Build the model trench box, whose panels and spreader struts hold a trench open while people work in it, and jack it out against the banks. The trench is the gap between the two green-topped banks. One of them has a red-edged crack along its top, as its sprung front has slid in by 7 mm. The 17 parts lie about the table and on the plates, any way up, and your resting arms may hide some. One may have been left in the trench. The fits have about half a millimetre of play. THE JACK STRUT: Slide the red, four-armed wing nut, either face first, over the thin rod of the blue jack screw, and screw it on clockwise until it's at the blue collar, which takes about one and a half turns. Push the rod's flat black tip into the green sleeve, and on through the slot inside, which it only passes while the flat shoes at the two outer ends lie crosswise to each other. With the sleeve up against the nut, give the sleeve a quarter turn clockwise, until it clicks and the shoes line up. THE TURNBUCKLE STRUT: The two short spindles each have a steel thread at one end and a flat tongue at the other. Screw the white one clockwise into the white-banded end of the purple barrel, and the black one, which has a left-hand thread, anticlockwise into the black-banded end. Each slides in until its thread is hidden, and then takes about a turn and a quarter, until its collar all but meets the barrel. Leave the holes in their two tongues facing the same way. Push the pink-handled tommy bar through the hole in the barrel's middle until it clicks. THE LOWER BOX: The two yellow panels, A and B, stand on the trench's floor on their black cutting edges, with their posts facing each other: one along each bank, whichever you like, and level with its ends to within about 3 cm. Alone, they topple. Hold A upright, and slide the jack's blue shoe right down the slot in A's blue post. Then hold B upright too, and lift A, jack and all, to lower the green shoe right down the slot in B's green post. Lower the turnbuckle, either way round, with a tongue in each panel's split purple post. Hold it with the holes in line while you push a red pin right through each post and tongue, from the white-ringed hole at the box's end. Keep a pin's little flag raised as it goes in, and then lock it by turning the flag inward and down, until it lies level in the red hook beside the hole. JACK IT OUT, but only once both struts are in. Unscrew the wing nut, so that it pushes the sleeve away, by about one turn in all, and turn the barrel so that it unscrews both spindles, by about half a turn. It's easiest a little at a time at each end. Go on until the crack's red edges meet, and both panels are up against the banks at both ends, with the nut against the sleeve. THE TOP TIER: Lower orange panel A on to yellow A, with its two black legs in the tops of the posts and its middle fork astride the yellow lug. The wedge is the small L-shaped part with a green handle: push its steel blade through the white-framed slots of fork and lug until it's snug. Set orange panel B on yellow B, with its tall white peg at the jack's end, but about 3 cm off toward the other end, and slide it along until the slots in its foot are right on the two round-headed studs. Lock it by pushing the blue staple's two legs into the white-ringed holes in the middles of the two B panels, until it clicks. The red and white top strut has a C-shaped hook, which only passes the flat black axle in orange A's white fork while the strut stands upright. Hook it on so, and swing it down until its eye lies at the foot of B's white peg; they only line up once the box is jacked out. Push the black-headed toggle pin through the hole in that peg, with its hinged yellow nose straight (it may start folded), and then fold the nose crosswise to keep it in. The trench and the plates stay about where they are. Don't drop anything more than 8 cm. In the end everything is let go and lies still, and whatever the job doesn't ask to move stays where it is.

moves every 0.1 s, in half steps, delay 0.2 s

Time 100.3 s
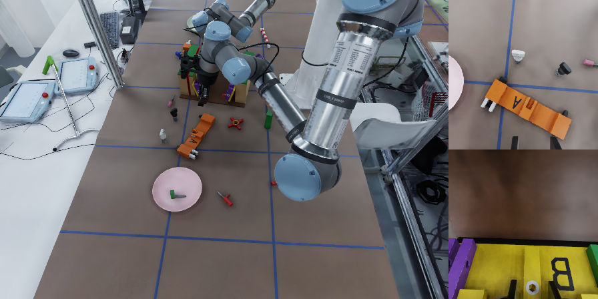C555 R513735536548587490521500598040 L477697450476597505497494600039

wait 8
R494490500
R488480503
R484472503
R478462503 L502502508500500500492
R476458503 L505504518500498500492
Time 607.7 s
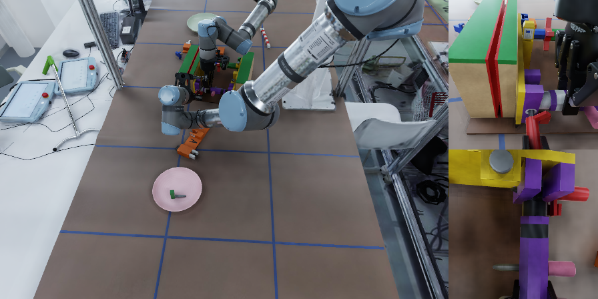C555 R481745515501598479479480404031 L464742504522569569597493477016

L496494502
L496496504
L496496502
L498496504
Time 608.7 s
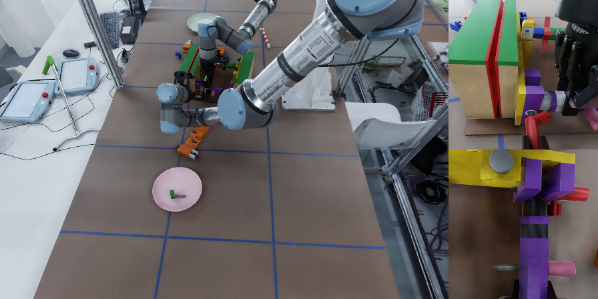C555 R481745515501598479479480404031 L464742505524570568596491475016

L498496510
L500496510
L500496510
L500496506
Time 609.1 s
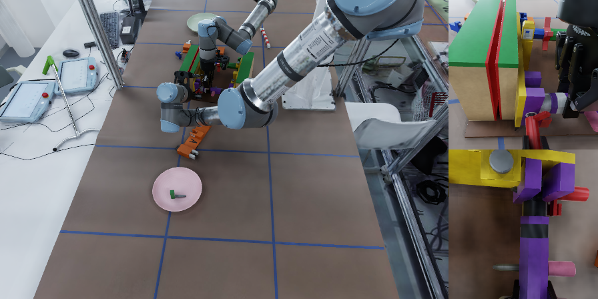C555 R481745515501598479479480404031 L464742506524570567596491475016

L500498504
hold
hold
hold
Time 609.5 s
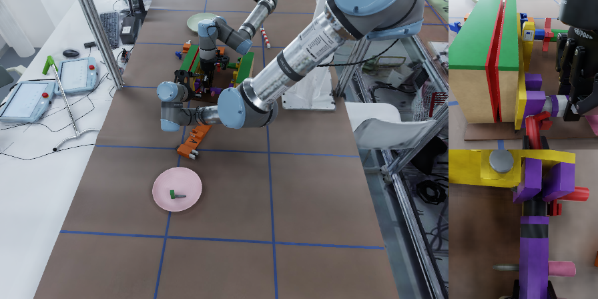C555 R481745515501598479479480404031 L464742507524570567596491475016

L498498502500500504490
L500498502502500508490
L500500500505500518490
L500500500507500528490
L500502500510500538490
L500502500510500546490
L502502498512500549490
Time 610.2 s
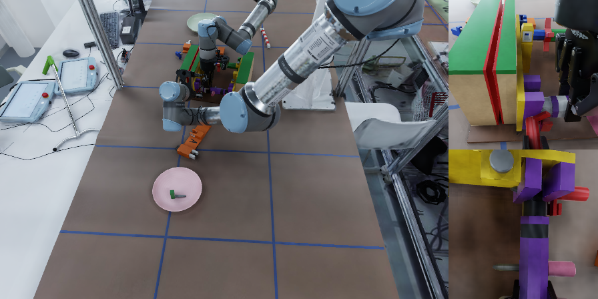C555 R481745515501598479479480404031 L464741507520570569597497475016

L502500498512498553490
L502500498513498555490
L502500498515498555490
L502500498515498557490
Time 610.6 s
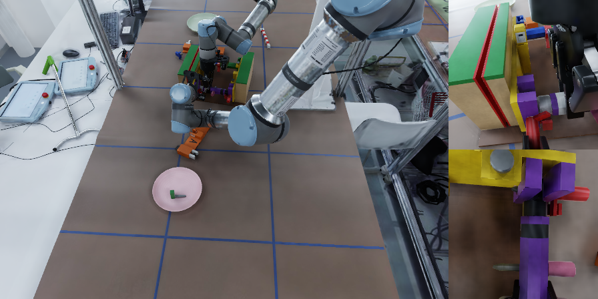C555 R481745516501598479479480404031 L464741507506569572595518475016

L502500496515498557490
L502500496515498557490
L502500496515498557490
L500500496513498557490
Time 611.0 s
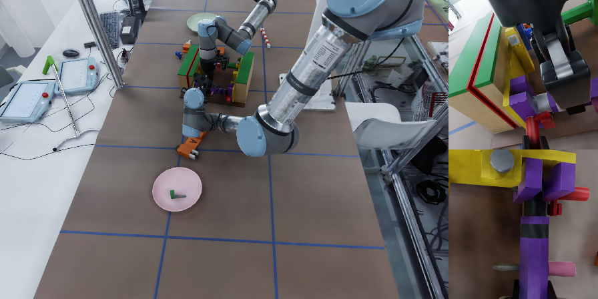C555 R481745516501598479479480404031 L464741507491565576589539478016

L500500496513498557490
L500500496510498544490
L500502496507500530490
L500502496505500516490
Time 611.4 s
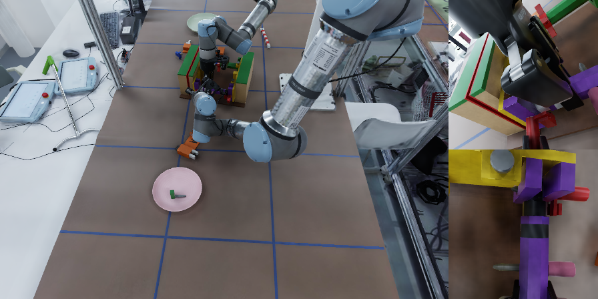C555 R481745516501598479479480404031 L464741507476556579578560481016

L500502496502500508490
L500504496
L500504498
L500502498
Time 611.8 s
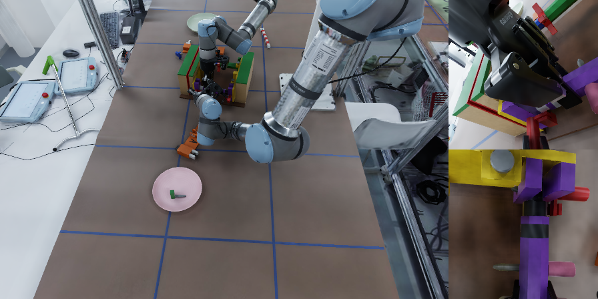C555 R481745516501598479479480404031 L464741507469550581570570483016

L500502498
L500502498
L500502498
R502500500500500500520 L500502498500500498514
R500500500500500500520 L500502498500500498514
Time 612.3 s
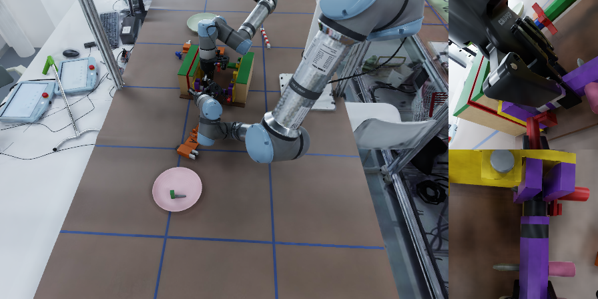C555 R481745516501598479479480404031 L464741507469550581569570483016

R500500498500500500520 L500502498500500498514
R500500500500500500520 L500502498500500498514
R502500500500500500518 L500502496498500500514
R502502500 L500504496
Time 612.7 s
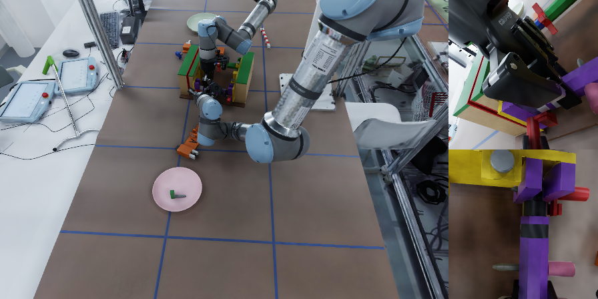C555 R481745516501598479479480404032 L464741507469550581569570483016

R502502500 L498504496
R502502500 L500504496
L500504496
hold
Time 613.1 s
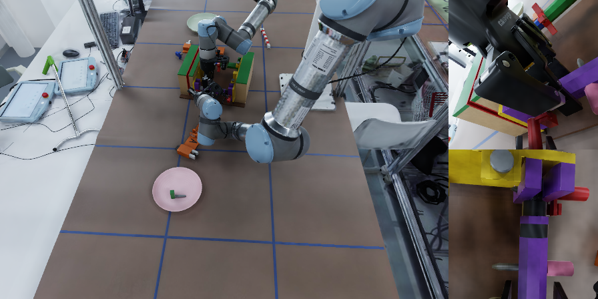C555 R481745516501598479479480404051 L465741507469550581569570483030

hold
hold
hold
hold
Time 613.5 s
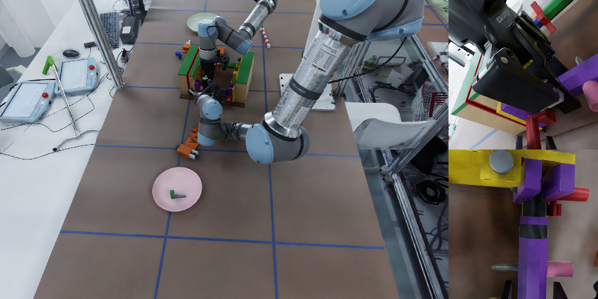C555 R481745515501598479479480404051 L465742507469551580569570483030

hold
R498484504 L505490488
R498468508 L509482476
R497430516 L521462445
R495398524 L530448417
R495410522498456508460 L529450425498494490516
R497432518499412518460 L525458441495490482516
R497460512499370528460 L522466463491482470516
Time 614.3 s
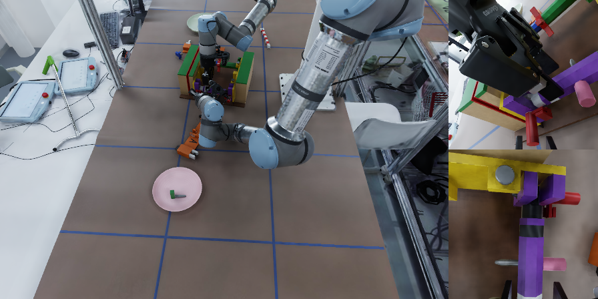C555 R481738516501598479479480404051 L467738501469550581569570483030

R496480508498342534490 L521472479488476461516
R496490504498328536461 L524474491486470457509
R496496504498322538475 L524476497484466453500
R496498502498316540489 L526476503484462453500
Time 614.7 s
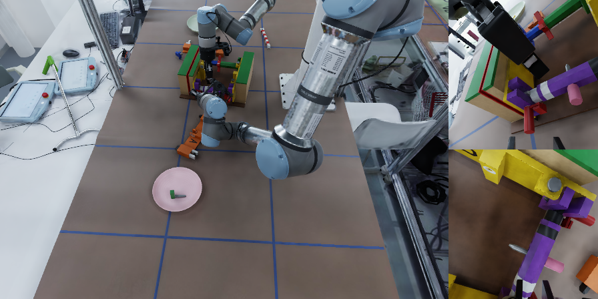C555 R481732518501598479517479404025 L470734496469555578576564485046

R498498504498312540490 L526478507484460453500
R498490510499352532500 L524480507484464459500
R501482520501390524500 L522484507486468465500
R501474526503430514500 L520488509489472470500
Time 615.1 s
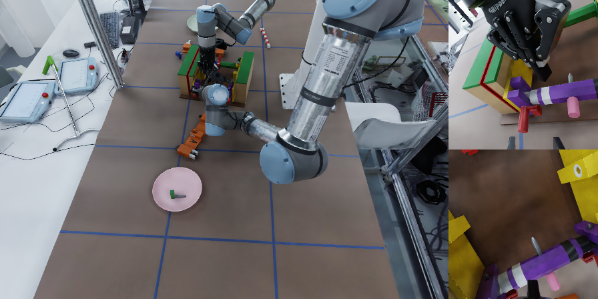C555 R481731518501598479582487445000 L473731496471567568589545494046

R503466532504462508500 L518490509489476474500
R501472526504482504500 L514494507493482480500
R503472530504492502500 L512496507493484484500
R504474534506496502500 L512496507493486486500
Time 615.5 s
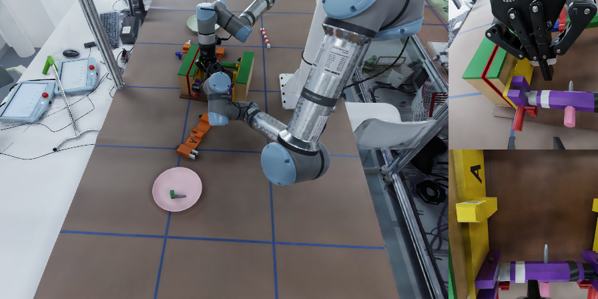C555 R482729520501598480597494478000 L475729497472574561595532504046

R504474538506498502500 L512496509493486486500
R506474542506500502500 L513494511493486486500
R506474544506500500500 L511494512493486486500
R506474544 L511494512495486486500
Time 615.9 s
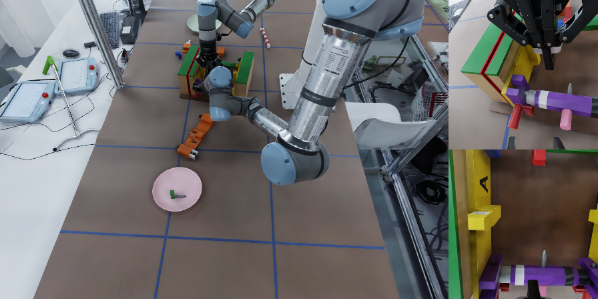C555 R483726524501598482598495480000 L476729498473578557596527509046

R504478538506500500500 L510494510495488488500
R506480540 L510496510496488490500
R506482540 L510496510496488490500
R508484544506500502500 L511496512495486488500
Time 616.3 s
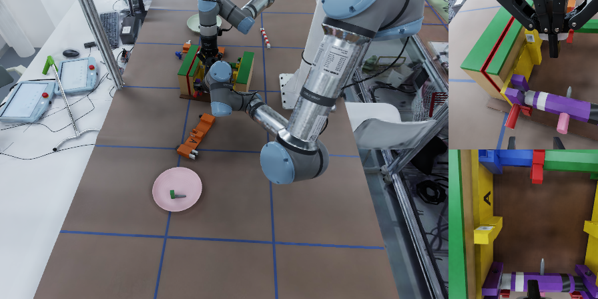C555 R484723528501599484598496480000 L478728499474580554597522514046

R508484546 L511494512493486488500
R508484548506500502500 L511494512493484488500
R508484550506500502500 L513494511493484488500
R506488544 L510496510496486490500
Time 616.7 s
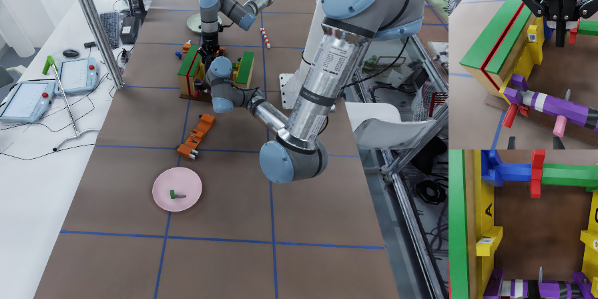C555 R485721533501599486598496481000 L479728500475583551597518519046

R508490544506500500500 L511496512496486490500
R508492544 L511496512496486490500
R508494546506502500500 L511496512494486490500
R508496548 L511496512494486490500
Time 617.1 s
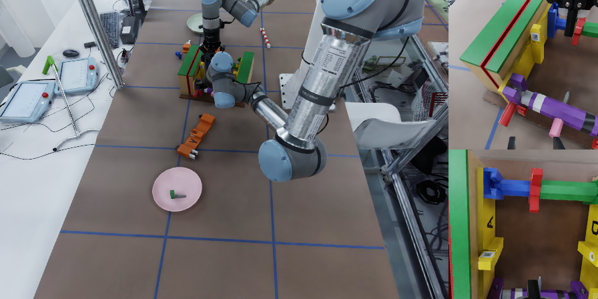C555 R486720538501599488598497481000 L480727500475585547596515524046

R510496550506502500500 L511496512494484490500
R510496552506500502500 L511496514493484488500
R508496544 L511496512496486490500
R508500544506500502500 L511496512496486490500
